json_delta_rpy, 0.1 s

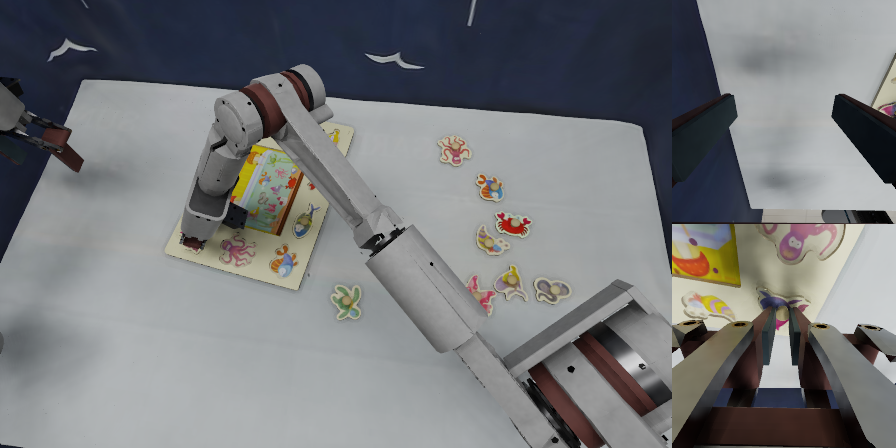R 424 209 29, -1 46 -89, -100 0 1, 12. L 476 405 110, 1 1 -100, -2 -100 -1, 78. Camera 225 -63 585, 39 10 -91, 13 -99 -5

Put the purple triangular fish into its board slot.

{"right": {"position": {"x": -0.5, "y": 0.0, "z": -1.3}, "grip": 0.00}}
